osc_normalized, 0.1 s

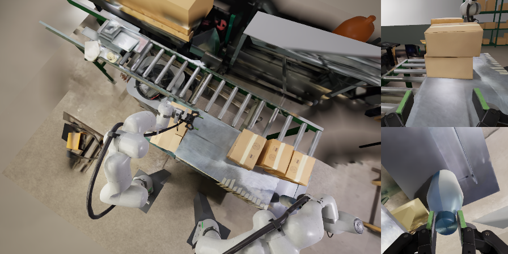R 499 -769 92, -6 2 -100, -42 -91 1, 34. L 625 153 160, 15 -99 0, -99 -15 0, 86. Camera 363 89 1219, 18 11 -98, 52 -85 0

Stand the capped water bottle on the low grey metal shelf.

[-0.001, -0.002, -0.030, 0.000, 0.000, 0.000, 1.00, 0.000, 0.000, 0.000, 0.000, 0.000, 0.000, -1.00]
